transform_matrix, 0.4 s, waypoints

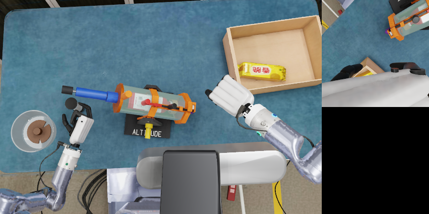R 374 -189 321, 0 0 -100, 61 79 0, 50, tips -32 71 150, -33 133 148, -39 82 103, -49 85 83, -67 89 77. L 385 320 126, 70 50 -51, 59 -81 2, 61, tips 40 66 148, 44 138 141, 48 81 97, 58 84 76, 74 85 68. Camera 220 1 1124, 17 0 -99, -3 -100 0
right matrix: -0.789 0.615 0.001 0.374 0.615 0.789 0.000 -0.189 0.000 0.001 -1.000 0.321; gripper: 0.050; thumb: -0.032 0.071 0.150; index: -0.033 0.133 0.148; middle: -0.039 0.082 0.103; ring: -0.049 0.085 0.083; little: -0.067 0.089 0.077
left matrix: 0.401 0.587 0.703 0.385 0.309 -0.809 0.500 0.320 0.862 0.017 -0.506 0.126; gripper: 0.061; thumb: 0.040 0.066 0.148; index: 0.044 0.138 0.141; middle: 0.048 0.081 0.097; ring: 0.058 0.084 0.076; little: 0.074 0.085 0.068

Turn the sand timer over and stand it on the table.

right matrix: -0.789 0.614 0.000 0.374 0.614 0.789 0.000 -0.189 0.000 0.001 -1.000 0.321; gripper: 0.056; index: -0.033 0.132 0.148; middle: -0.039 0.082 0.102
left matrix: 0.394 0.602 0.695 0.379 0.303 -0.799 0.520 0.385 0.868 0.006 -0.497 0.153; gripper: 0.068; thumb: 0.040 0.067 0.147
